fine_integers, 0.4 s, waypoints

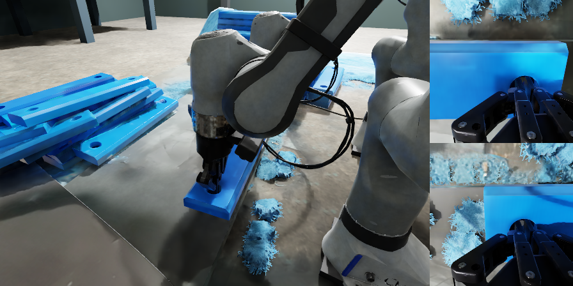R 391 -28 98, 0 0 -100, -16 99 0, 8. L 324 362 97, 0 0 -100, -17 99 0, 8. Camera 94 724 501, 45 -72 -54, -85 -53 0
39101,-2836,9801,-2594,31270,6,793,32375,36174,9745,-2606,31263,52,776

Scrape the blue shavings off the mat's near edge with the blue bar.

47999,-11556,9787,-2342,31347,-113,2200,41915,27511,9704,-2345,31367,-42,2200
